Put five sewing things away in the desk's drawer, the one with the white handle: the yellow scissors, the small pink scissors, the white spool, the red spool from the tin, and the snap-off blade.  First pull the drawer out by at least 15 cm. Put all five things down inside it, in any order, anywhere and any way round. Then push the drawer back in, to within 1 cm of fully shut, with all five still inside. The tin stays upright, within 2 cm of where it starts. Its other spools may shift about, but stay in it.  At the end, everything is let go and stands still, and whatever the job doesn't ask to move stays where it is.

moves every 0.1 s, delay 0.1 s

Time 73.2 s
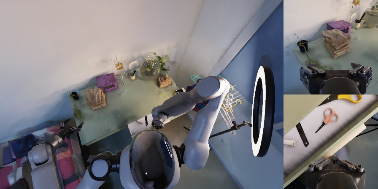C563 R528780310505600492597493476000e580633323 L382738318523556580597498474102e402707177

R487501525511500506500
R488500525510501505500
R489500524510501505500
R488501525510500505500e488494498
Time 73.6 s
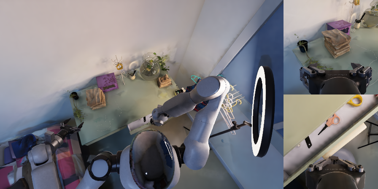C563 R523780319498600506597504475000e580633323 L382738318523556580597498474102e402707177

R488501525510500505500e484493498
R491500524510500504500
R492499522508500504500
R494500516506500503500
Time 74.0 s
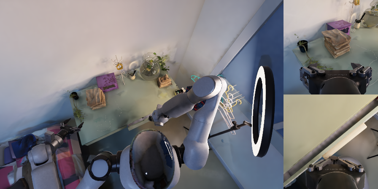C563 R518780328491598519596514477000e575632323 L382738318523556580597498474102e402707177

R497501510504501501500e489496499
R497500510503501501500e487495498
R498500511504500501500
R497499512504500502500
